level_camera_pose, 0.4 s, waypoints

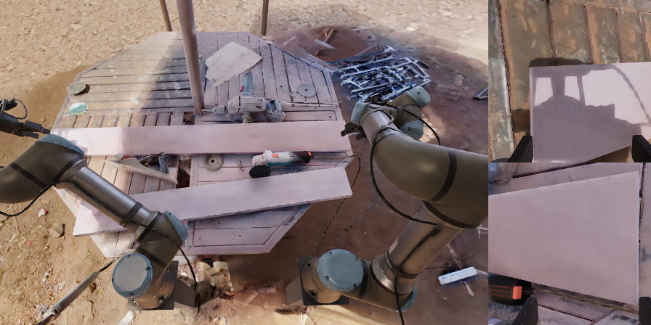R 455 907 700, -45 88 15, 89 43 11, 87. L -893 927 725, 46 86 25, 89 -44 -11, 87. Camera 1030, 0 85 53, 100 0 0
R614727425455588515589543511087 L277732431546586525589456489087

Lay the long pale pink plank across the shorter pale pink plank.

R614738432454588514589544512087 L277743437546586523589456489087
